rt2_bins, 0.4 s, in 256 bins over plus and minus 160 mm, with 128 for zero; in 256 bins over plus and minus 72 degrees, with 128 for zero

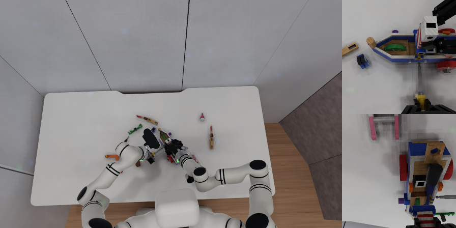R 375 21 97, 61 38 -69, -54 84 -1, 25. L 326 114 46, 15 -21 -97, -84 -54 -1, 12. Camera 68 22 1350, 34 -1 -94, -3 -100 0

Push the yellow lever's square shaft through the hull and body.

0 128 128 126 127 131 127 215 128 128 128 128 128 128 255
